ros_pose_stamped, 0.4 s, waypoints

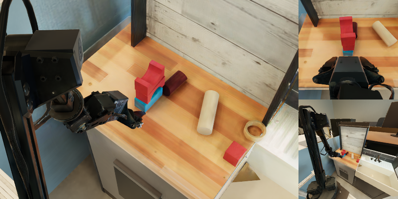R 278 143 48, 70 1 -71, 0 -100 -1, 49. Camera 9 -132 657, 43 35 -83, 64 -77 0
pose: {position: {x: 0.2783, y: 0.1430, z: 0.0477}, orientation: {x: -0.925, y: 0.000, z: -0.381, w: 0.006}}
gripper: {position: 0.0489}

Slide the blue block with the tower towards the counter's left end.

pose: {position: {x: 0.2834, y: 0.1418, z: 0.0471}, orientation: {x: -0.921, y: 0.007, z: -0.389, w: 0.006}}
gripper: {position: 0.0479}
